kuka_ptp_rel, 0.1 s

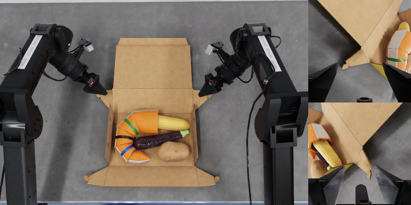R joints 6 147 135 -91 -37 -44, 431 -159 58, -23 58 -78, 62 -53 -58, 56. L joints -3 140 127 -84 36 44, 437 175 60, -16 -59 -79, -66 -53 53, 86. Camera -15 -15 848, 46 2 -89, 2 -100 -1

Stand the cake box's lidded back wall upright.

R: PTP_REL {A1 0.69, A2 -0.32, A3 -2.54, A4 2.26, A5 0.03, A6 0.78}
R: GRIP(57.3)
L: PTP_REL {A1 -0.56, A2 -0.26, A3 -1.78, A4 1.78, A5 -0.09, A6 -0.74}
L: GRIP(86.8)
